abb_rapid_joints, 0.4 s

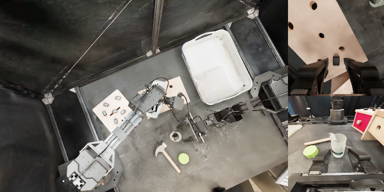R joints 0 31 36 0 -52 0, -6 69 38, -2 97 -25, 100 2 0, 46. L joints 25 8 6 2 76 63, 182 119 141, 0 1 -100, -82 58 0, 31. Camera 77 207 1058, 15 -7 -99, -40 -92 0
T_ROB_R: MoveAbsJ [-0.1,31.0,35.9,-0.5,-52.1,-0.5], vmax, fine, tool0;
T_ROB_R: g_MoveTo 46.1;
T_ROB_L: MoveAbsJ [25.4,8.1,5.9,2.4,76.0,62.8], vmax, fine, tool0;
T_ROB_L: g_MoveTo 30.8;

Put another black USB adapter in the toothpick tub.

T_ROB_R: MoveAbsJ [0.1,30.8,36.2,0.1,-51.2,-0.7], vmax, fine, tool0;
T_ROB_R: g_MoveTo 0.7;
T_ROB_L: MoveAbsJ [25.8,7.8,6.2,1.9,75.8,63.3], vmax, fine, tool0;
T_ROB_L: g_MoveTo 0.0;
